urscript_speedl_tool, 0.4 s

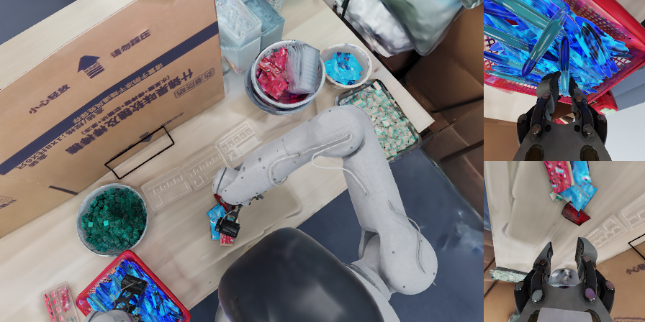R -21 1181 184, -1 100 2, -94 -2 34, 44. L -323 1204 -172, 0 100 0, 95 0 -31, 14. Camera 1306, 0 97 25, 100 0 0

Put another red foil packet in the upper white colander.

speedl(in_tool([0.123, 0.007, 0.076, 0.00, -0.01, -0.63]), a=5) # right
rq_move(159) # right
speedl(in_tool([0.002, -0.002, 0.000, 0.00, 0.02, 0.01]), a=5) # left
rq_move(194) # left
